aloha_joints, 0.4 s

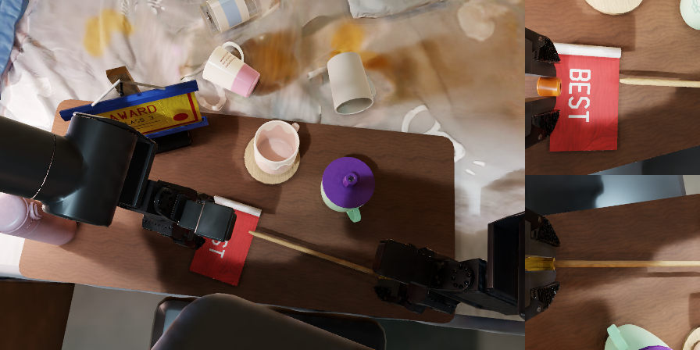R joints 68 -122 -24 -139 -65 32 -11, 214 -191 121, 6 30 -95, 98 -21 0, 15. L joints 71 139 32 -129 54 32 -4, 275 144 114, 1 -27 -96, -98 18 -6, 22. Camera 164 24 925, 26 3 -97, 10 -99 0
[1.247, 2.418, 0.564, -2.247, 0.941, 0.550, -0.069, 0.27, 1.193, -2.136, -0.417, -2.421, -1.130, 0.552, -0.196, 0.18]

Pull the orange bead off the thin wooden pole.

[1.208, 2.343, 0.484, -2.195, 0.871, 0.475, -0.172, 0.01, 1.193, -2.136, -0.417, -2.421, -1.130, 0.551, -0.196, 0.00]
